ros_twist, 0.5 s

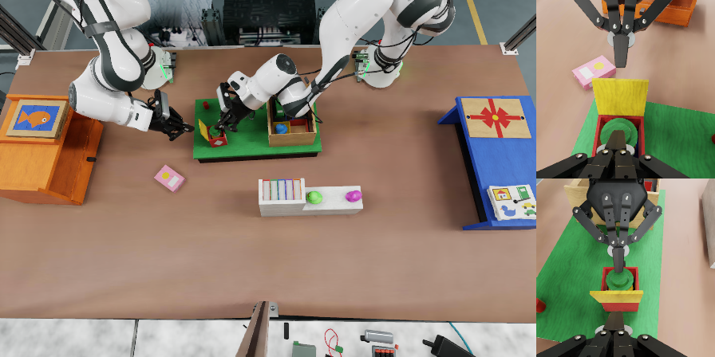R 381 -259 202, -15 63 -76, 97 24 0, 0. L 356 -164 173, 16 -69 -71, -97 -25 2, 0. Camera 853 32 1049, -32 -1 -95, 0 100 -1

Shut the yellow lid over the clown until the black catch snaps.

right_twist: {linear: {x: 0.000, y: 0.000, z: 0.000}, angular: {x: 0.00, y: 0.00, z: 0.00}}
right_gripper: {position: 0.000}
left_twist: {linear: {x: -0.001, y: 0.000, z: -0.008}, angular: {x: 0.01, y: 0.00, z: 0.00}}
left_gripper: {position: 0.000}
